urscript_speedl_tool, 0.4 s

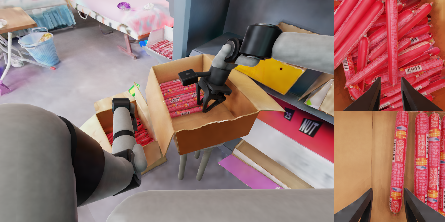R 113 369 378, -26 95 -15, -25 9 96, 39. L -189 666 482, 0 98 22, 98 -4 19, 25. Base. Camera 864, 0 72 69, 100 0 0

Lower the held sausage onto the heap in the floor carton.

speedl(in_tool([-0.005, 0.016, 0.006, 0.00, 0.00, 0.02]), a=5) # right
rq_move(141) # right
speedl(in_tool([0.000, 0.000, 0.000, 0.00, 0.00, 0.00]), a=5) # left
rq_move(179) # left
set_base([0.000, 0.000, 0.000])
